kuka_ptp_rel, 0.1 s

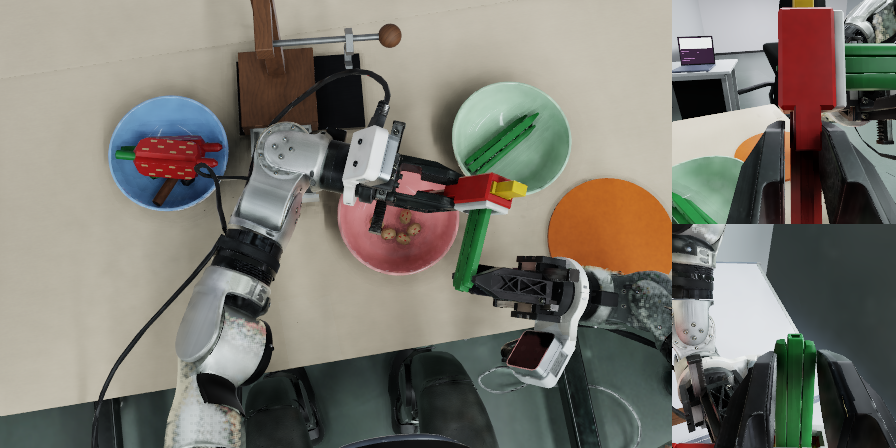R joints -28 -76 48 -4 -54 -40 -76, 203 -103 186, 19 87 46, -17 -44 88, 22. L joints -71 11 -36 55 -45 -9 -84, 283 -107 161, -36 -93 9, -93 36 -2, 15. Camera 146 27 816, 19 -2 -98, -12 -99 0

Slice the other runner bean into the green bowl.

R: PTP_REL {A1 -1.38, A2 0.80, A3 0.13, A4 2.06, A5 0.64, A6 -1.64, A7 0.18}
R: GRIP(16.6)
L: PTP_REL {A1 0.00, A2 -0.01, A3 0.02, A4 0.00, A5 0.01, A6 0.01, A7 0.05}
L: GRIP(0.0)
